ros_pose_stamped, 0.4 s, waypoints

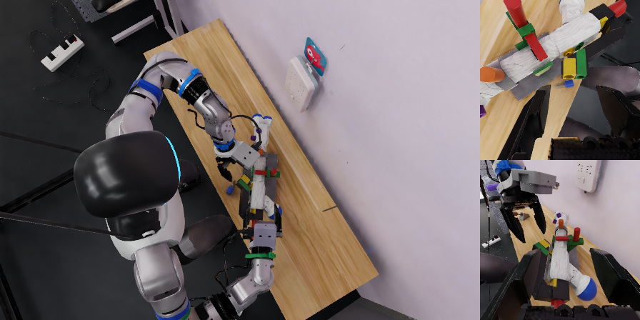R 238 -62 192, 33 92 -23, 94 -34 -1, 60. L 208 59 146, 11 -49 -86, -80 -56 22, 56. Camera 148 -161 1067, 8 26 -96, 95 -30 0
right_pose: {position: {x: 0.2384, y: -0.0622, z: 0.1924}, orientation: {x: -0.643, y: -0.450, z: -0.505, w: 0.358}}
right_gripper: {position: 0.0600}
left_pose: {position: {x: 0.2080, y: 0.0585, z: 0.1456}, orientation: {x: 0.868, y: -0.422, z: 0.164, w: 0.205}}
left_gripper: {position: 0.0558}

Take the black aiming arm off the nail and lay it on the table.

right_pose: {position: {x: 0.2389, y: -0.0661, z: 0.1901}, orientation: {x: -0.645, y: -0.454, z: -0.505, w: 0.350}}
right_gripper: {position: 0.0601}
left_pose: {position: {x: 0.2138, y: 0.0526, z: 0.1539}, orientation: {x: 0.862, y: -0.426, z: 0.176, w: 0.210}}
left_gripper: {position: 0.0556}
